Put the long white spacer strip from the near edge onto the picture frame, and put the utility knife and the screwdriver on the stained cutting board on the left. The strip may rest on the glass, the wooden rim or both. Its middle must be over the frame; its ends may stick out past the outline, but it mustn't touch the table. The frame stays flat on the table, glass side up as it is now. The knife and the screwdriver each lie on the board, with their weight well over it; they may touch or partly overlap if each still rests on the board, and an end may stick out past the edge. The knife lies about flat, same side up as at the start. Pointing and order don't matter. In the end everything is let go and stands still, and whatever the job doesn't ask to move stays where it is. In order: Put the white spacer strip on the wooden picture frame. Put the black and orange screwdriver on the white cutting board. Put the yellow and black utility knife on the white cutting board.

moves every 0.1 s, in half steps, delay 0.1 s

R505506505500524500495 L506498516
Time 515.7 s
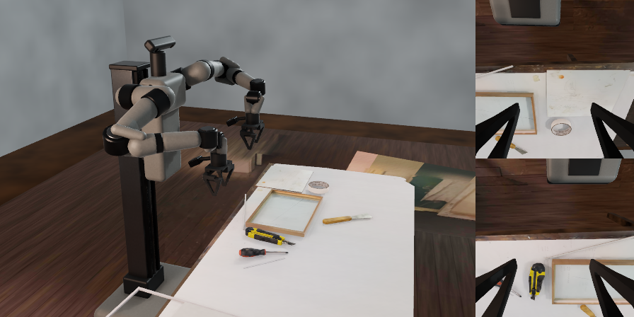C520 R483674643501600499535500594090e406615610 L515661732503600501532498595089e479593808

R512510511500548500495 L512498534500496502500
R509514515500560500492e488478497 L528494569500492502500
R507514512500566500495e491470494 L539494597501488502500
R508510510500568500493 L547496617504486501500
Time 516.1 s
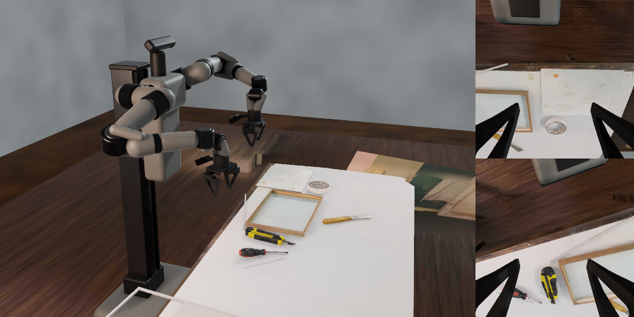C520 R486676645500600500566500575081e405614610 L519660739502600500530500595089e477586809

R512508511500568500500 L544494619501484502500
R513502505497566497493 L546492619501482502500
R529490501496568493495e526480503 L546492619501482502500
R528496511498568493491 L543492616500484502500
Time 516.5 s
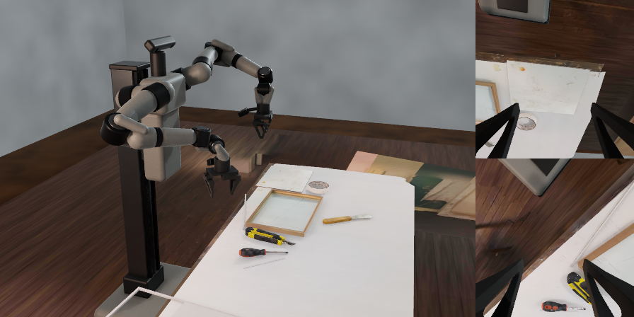C520 R485680647497600500592503538073e406606609 L527658759502600500521499598089e471574809

R531502516498568493494 L541494616500484502500
R529518532502538499483 L538492609500486502500
R534528544502510499486e549536517 L535496604499486504500
R547548549500502500469e566538523 L529496573498490501500
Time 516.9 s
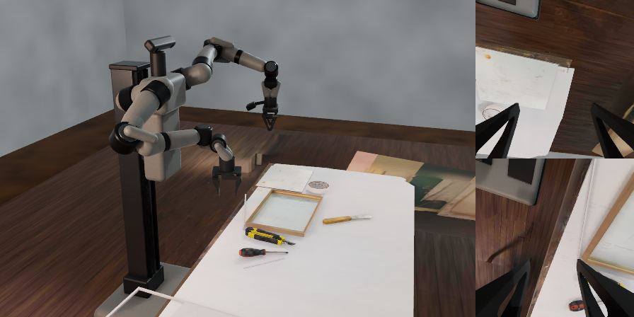C520 R490683652499600500600501496053e414616612 L538656785502600501510499600089e471572809

R569550553499500496476 L519502548497494503500
R576544559500498492488 L504504516
R555548559 L502504507
R537536542e553518528 L496506499
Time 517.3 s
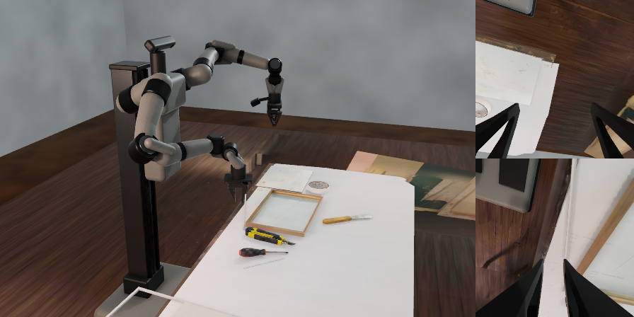C520 R500693660501600499600499496024e425625617 L542655794501600501506499600089e472575809

R528522528e541500517 L497504497
R522504512 L497504497
R514496495 L496504499
R506496500 L496504499
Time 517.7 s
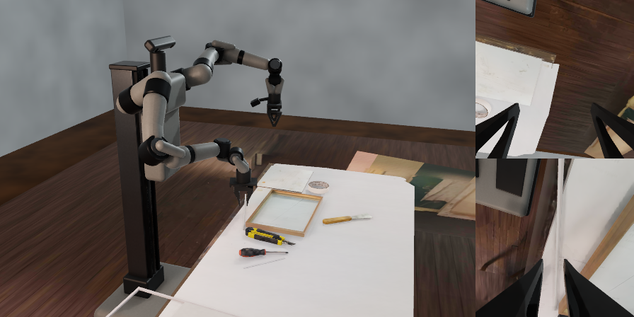C520 R505699667500600500600500497025e432628622 L542655794501600501506499600089e472575809

R506496500
R507496498
R507496498
hold
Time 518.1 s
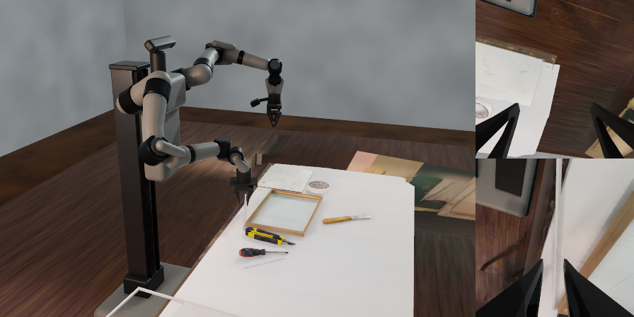C520 R505699667500600500600500497025e433628622 L541655794501600500506500600089e472575809

hold
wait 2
R500504500
R500508500
R500512500500502500500
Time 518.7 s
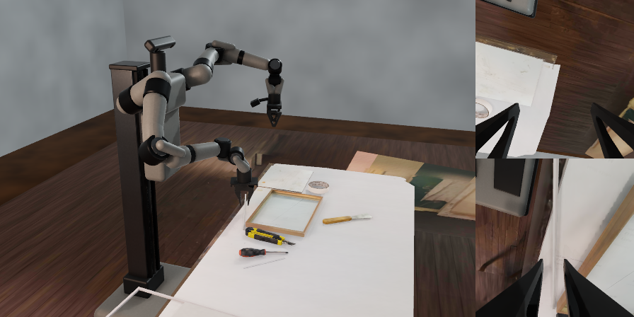C520 R506699667501600499600499496025e433628622 L541655794501600500506500600089e472575809

R500510502
R500510502e508492500
R498512501e508490500
R496512499
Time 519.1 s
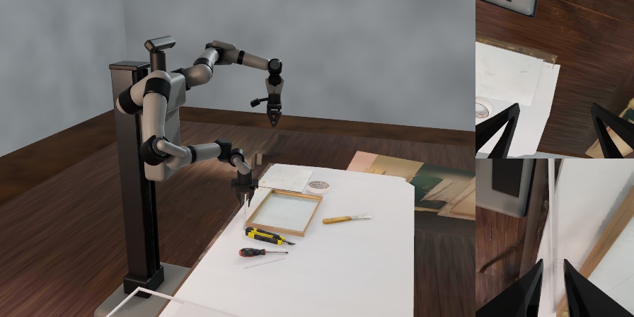C520 R506701667501600500600499495025e433628622 L541655794501600500506500600089e472575809

R502506500
R500508502
R497510503
R497512503
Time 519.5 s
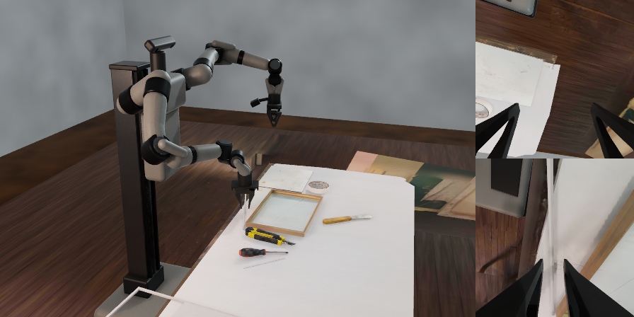C520 R507702666501600499600499495025e434628622 L541655794501600500506500600089e472575809

R498514501
R495516503
R495514503
R497514505
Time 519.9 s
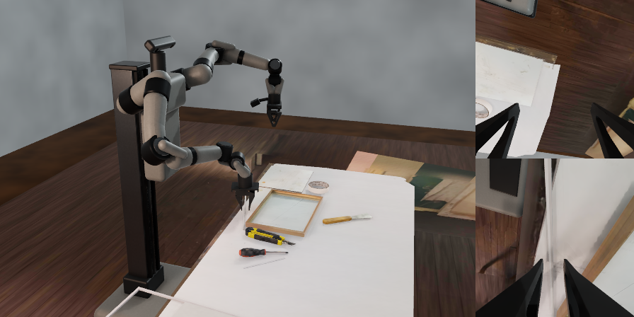C520 R507704666501600499600498494025e434628623 L541655794501600500506500600089e472575809

R497514505
R497512505
R500500500500500500500
hold
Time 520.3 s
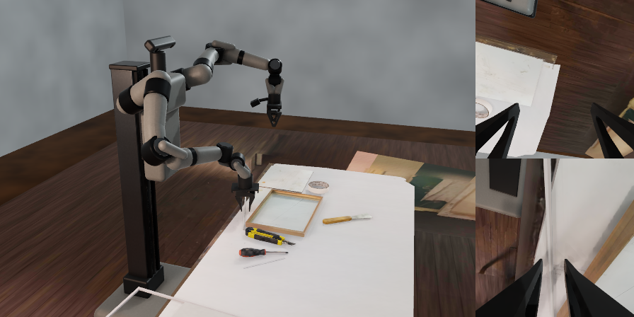C520 R507704666501600499600498494026e434629623 L541655794501600500506500600089e472575809

R498500500
R498498501
R496496501
R496498501
R496500499500500500473
R496500499500500500473
R498500501500500500488
hold
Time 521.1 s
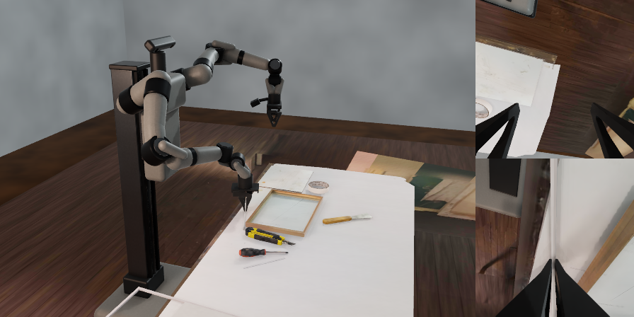C520 R507704666501600499600498494004e434629623 L541655794501600500506500600089e472575809

hold
hold
R498482501
R498464500
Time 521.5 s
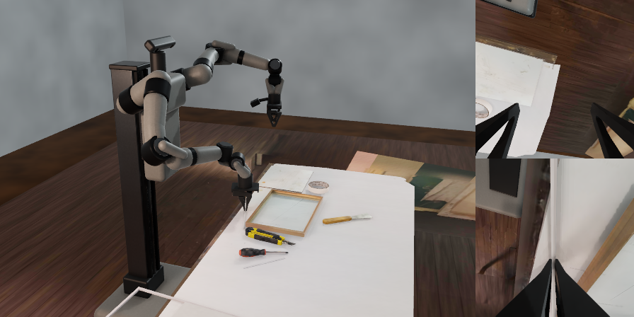C520 R507704666502600499600498494004e434629623 L541655794501600500506500600089e472575809

R499446498
R501434494
R499458496
R499486496e505480495
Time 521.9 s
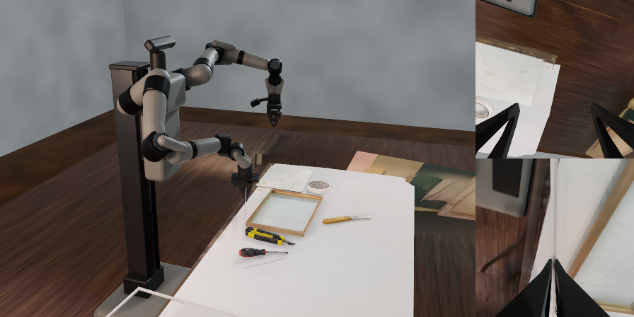C520 R507695667502600500600498494004e434625621 L541655794501600500506500600089e472575809

R495502497e503488497
R497502497
R503498495
R501500494
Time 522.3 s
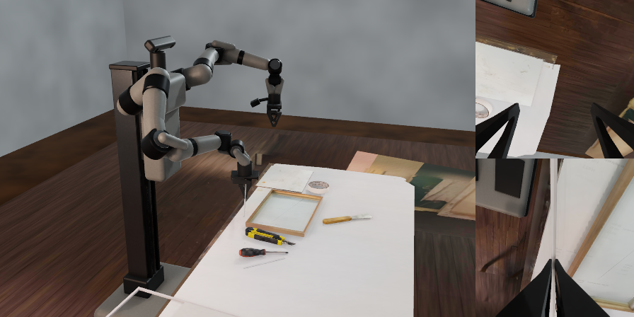C520 R507692668502600500600498495004e435622620 L541655794501600500506500600089e472575809

R501500496
R501500496
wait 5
R513498497500506500496
R526494496500514500496
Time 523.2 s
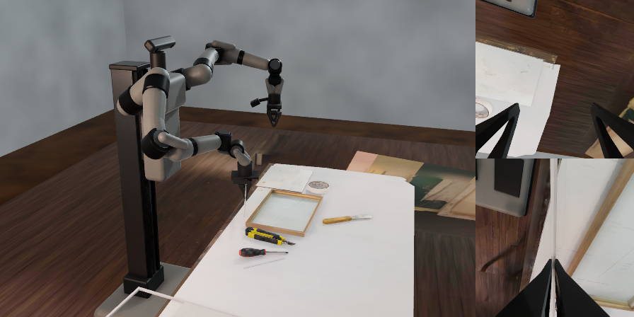C520 R507692666502600499600498494004e436622621 L541655794501600500506500600089e472575809

R553492495500534502496
R578486503502548500496
R592488503502558499496e583510554
R589490506504562499496e585502563
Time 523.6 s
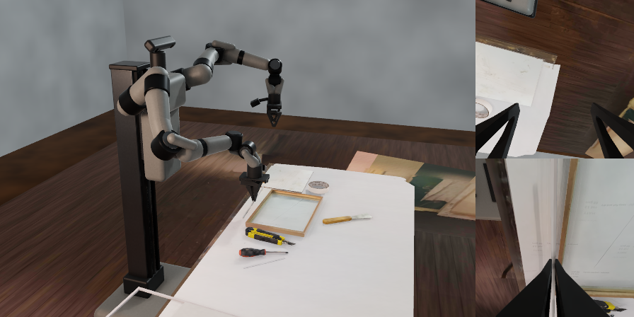C520 R517693662499600498594500465004e444625626 L541655794501600500506500600089e472575809

R598490504503566497496
R604492506503566497496
R594510512502544499496
R588520512503524497496
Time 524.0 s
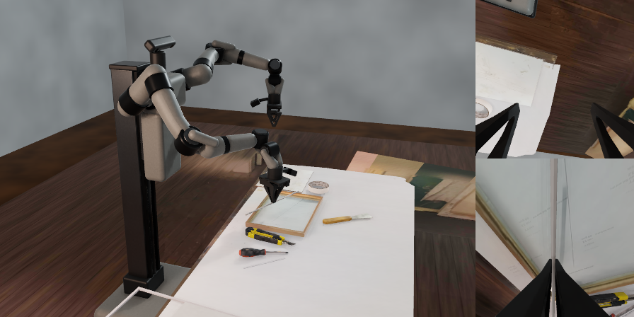C520 R533693660498600499570501429004e459626639 L541655794501600500506500600089e472575809

R554534514503508497496
R522544518
R499546518
R499532506
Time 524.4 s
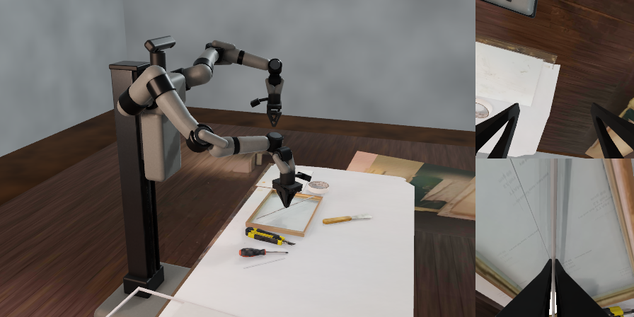C520 R545699660500600499562499421004e467628652 L541655794501600500506500600089e472575809

R504512507500498500518
R506502510502498499518
R506498508502498499515
R505498505
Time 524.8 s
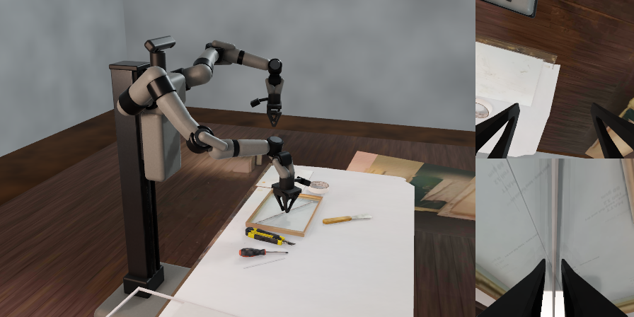C520 R545702660499600500561500421020e467629653 L541655794501600500506500600089e472575809

R505498505
R505498505
R505498505
R501500504
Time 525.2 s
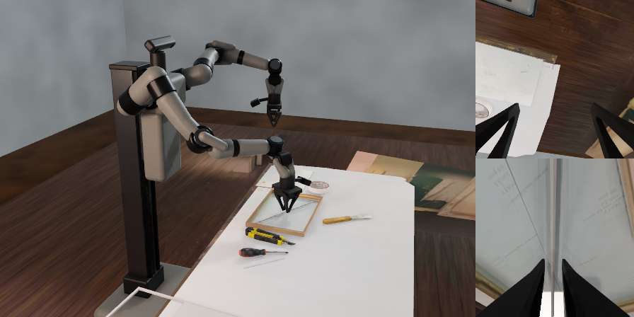C520 R545702660500600500562500421021e467629653 L541655794501600500506500600089e472575809

R499500504
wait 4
R498484500
R499468498
R489450477500502498500
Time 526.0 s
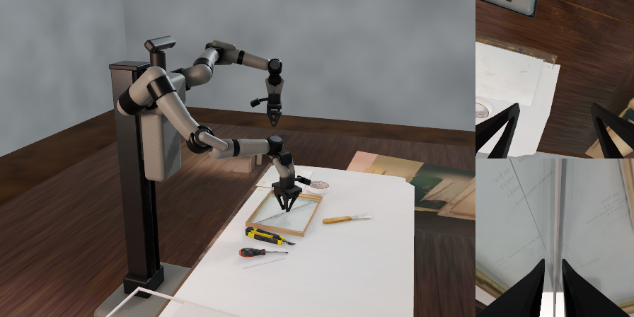C520 R545701661499600501562501422021e467629652 L541655794501600500506500600089e472575809

R481438444501506496500
R462454406501516496508
R450472382503522495508
R443488376506526491511
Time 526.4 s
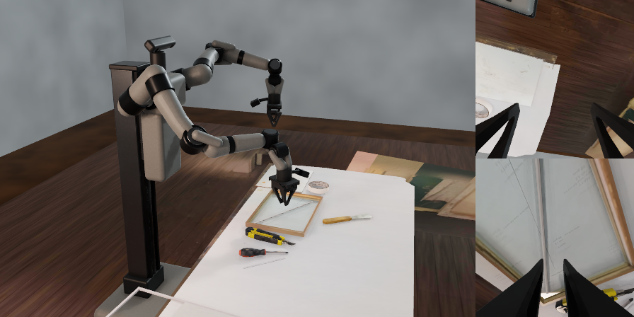C520 R542690650504600501558499419026e461627641 L541655794501600500506500600089e472575809

R437500375508530492507
R435510382506530491510
R439510383504530491507
R440510386504530491510
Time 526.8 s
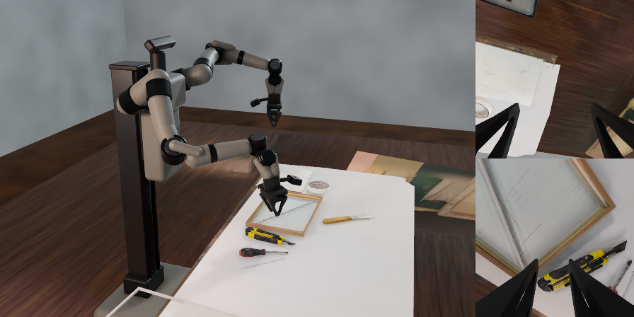C520 R531689625513599505541499409039e446631628 L541655794501600500506500600089e472575809

R440508386505528489507
R442510388505524489510
R441514390504522491507
R449520402501516494500
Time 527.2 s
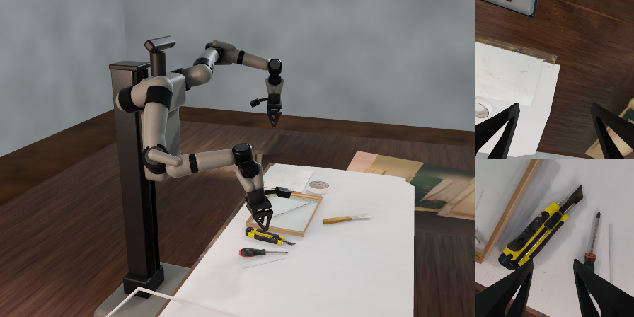C520 R522689604521598505523500403050e434637624 L541655794501600500506500600089e472575809

R454524412501512496500
R471526443502506499500
R478532465
R494520492
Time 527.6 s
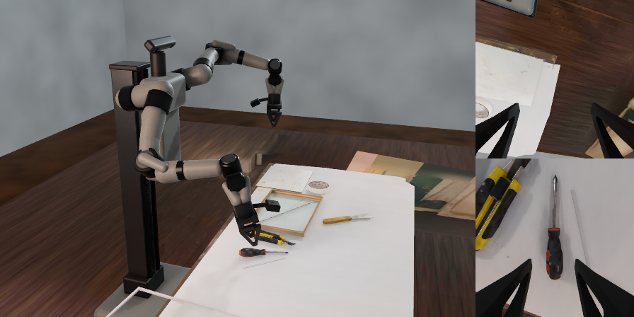C520 R512693585525597503514499401053e427640623 L541655794501600500506500600089e472575809

R499506498
R504498501
R504498501
R504498501
R504498501
R504498501
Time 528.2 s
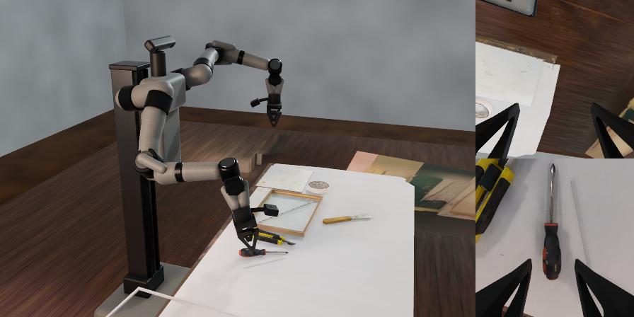C520 R511695584524597503514500401053e426640623 L541655794501600500506500600089e472575809

R504498501
hold
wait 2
R496508499
R492518500500502500500
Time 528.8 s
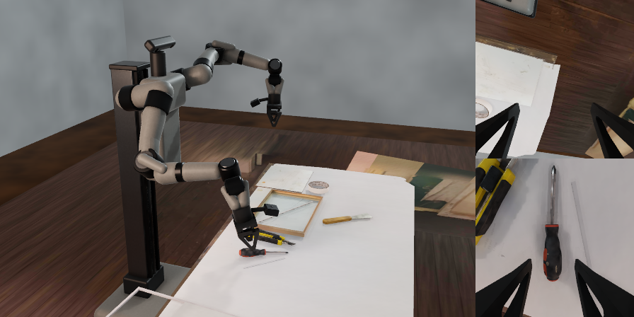C520 R512695584525597503514500401053e427640624 L541655794501600500506500600089e472575809

R492528500
R495538505
R497534505
R498528501
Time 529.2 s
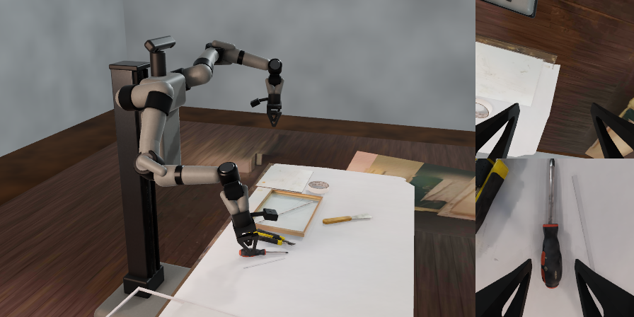C520 R511699584525597503514500401053e427642625 L541655794501600500506500600089e472575809

R498520500498502500493
R498516500500502500493
R498510501500500500460
R496504499500500500460
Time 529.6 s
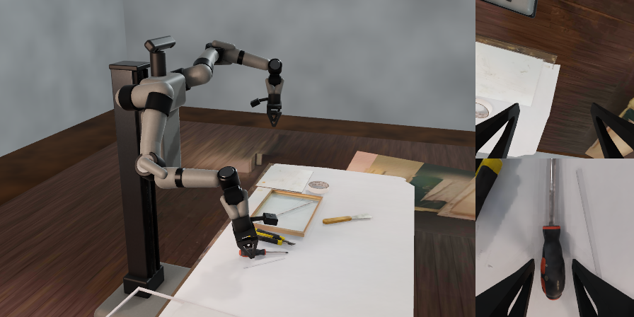C520 R511703584526597503513500401046e427644627 L541655794501600500506500600089e472575809

R497500497500500502468
R499502498500500502472
R498500500500500502472
R496502499500500502472
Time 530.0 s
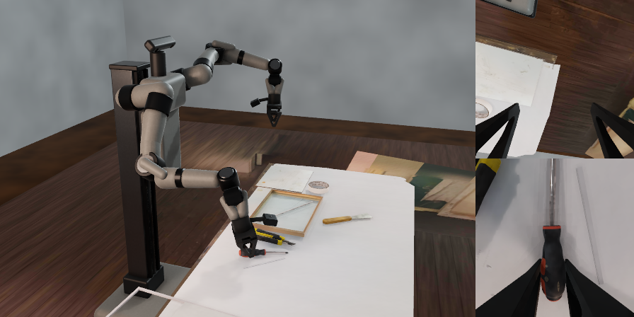C520 R511703584526597503513500401028e427644626 L541655794501600500506500600089e472575809

R496490499
R498478501
R501460504
R504442501
R507454498
R507476498
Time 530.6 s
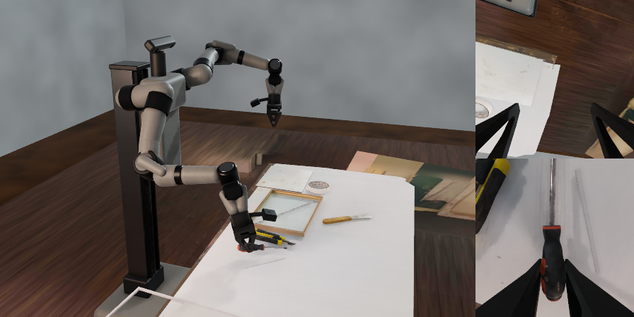C520 R510699585524597504512501401028e426642625 L541655794501600500506500600089e472575809

R501494502
R501496504
R501496504
R501498502
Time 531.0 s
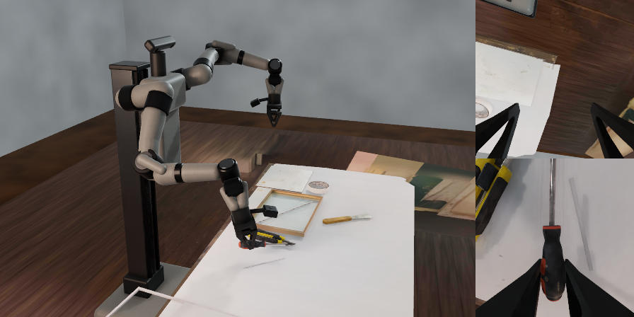C520 R511695584525597503512500401028e426641624 L541655794501600500506500600089e472575809

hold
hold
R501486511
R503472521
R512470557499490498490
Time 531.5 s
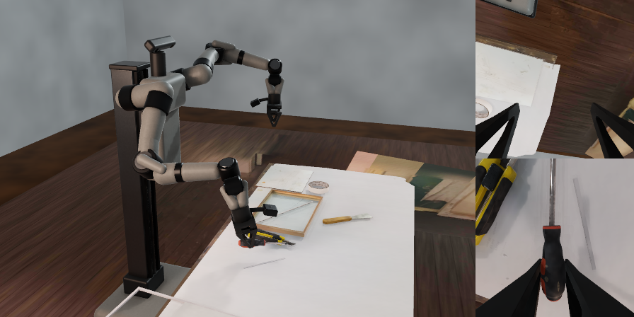C520 R511695585524597504512501401028e426641624 L541655794501600500506500600089e472575809

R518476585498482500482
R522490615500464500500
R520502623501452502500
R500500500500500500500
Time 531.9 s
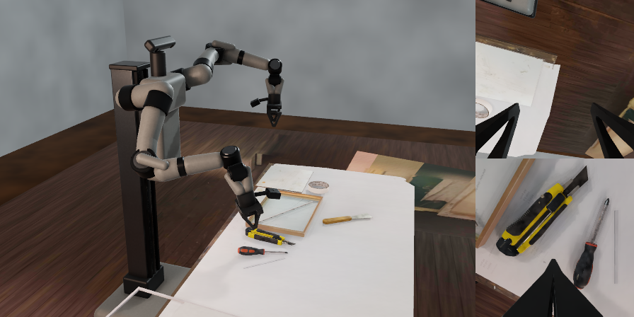C520 R515690602525597508526501403000e424640623 L541655794501600500506500600089e472575809

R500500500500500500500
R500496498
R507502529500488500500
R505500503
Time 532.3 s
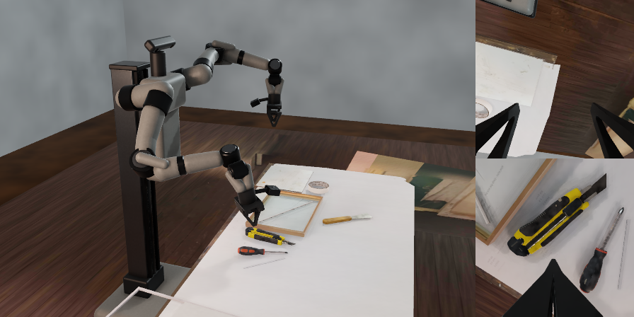C520 R515690608523597509535500406000e423639622 L541655794501600500506500600089e472575809

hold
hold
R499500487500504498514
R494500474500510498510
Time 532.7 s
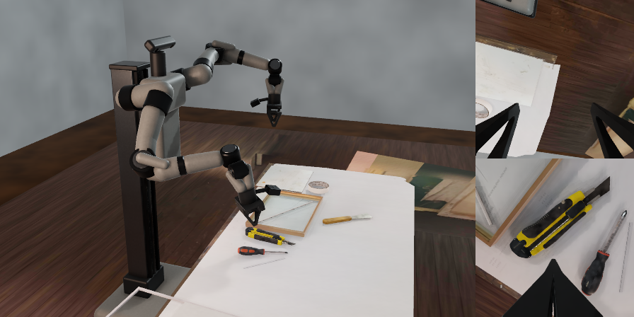C520 R515690608523597509535501406001e424639622 L541655794501600500506500600089e472575809

R487502445499524498530
R480508431500536500521
R475520421500542500534
R478522424498540500524
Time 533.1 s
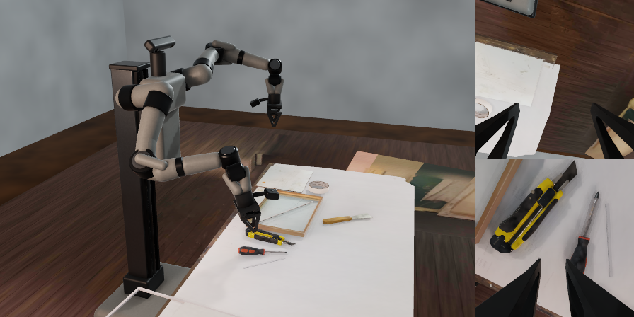C520 R513689599526597505522500403030e423640623 L541655794501600500506500600089e472575809

R484528450500526500513
R490530473500514500500
R497520489
R498510493
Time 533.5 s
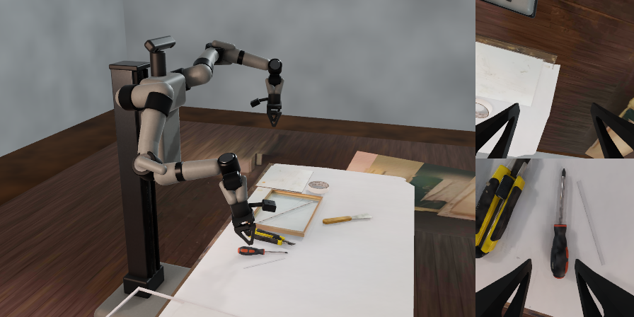C520 R511693589527596501504500400053e425643625 L541655794501600500506500600089e472575809

R500502494
R498502491
R498502491
R497502495
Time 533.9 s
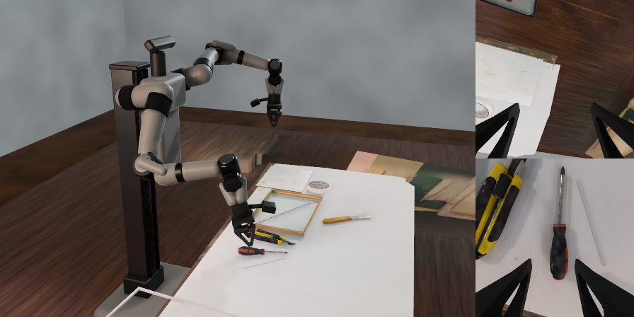C520 R510694589527596501503500400053e425644626 L541655794501600500506500600089e472575809

hold
hold
hold
hold
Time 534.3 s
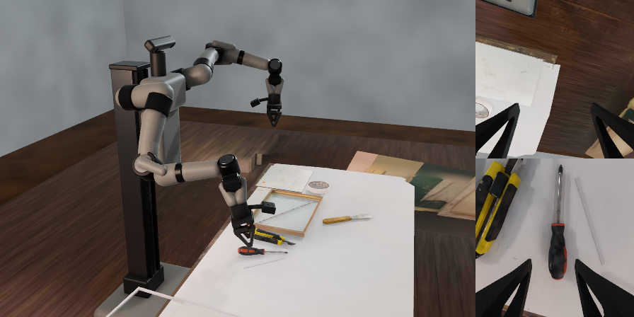C520 R510694589527596500502500400053e425644626 L541655794501600500506500600089e472575809

R499508496
R498518493500504500500
R497528495
R500532502
R499530504
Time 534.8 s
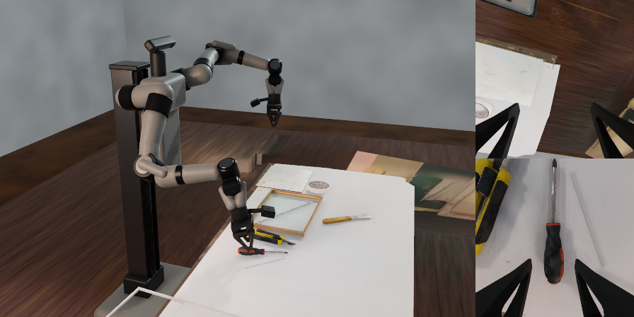C520 R510698587527596500501499400053e426646627 L541655794501600500506500600089e472575809

R500526502
R500520500500500500493
R500514500500500500493
R500506500500500500460
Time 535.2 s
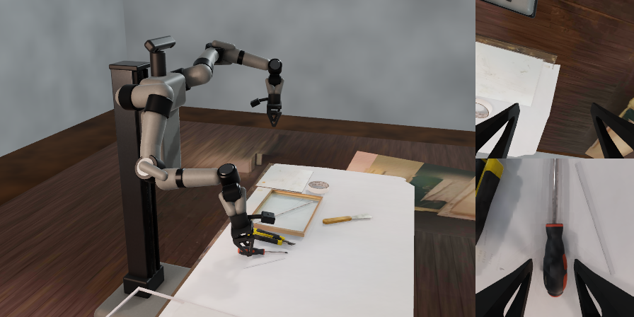C520 R510702587527596500501500400048e426648630 L541655794501600500506500600089e472575809

R500502500500500500460
R500500500500500500468
R500500500500500500474
R500500500500500500474
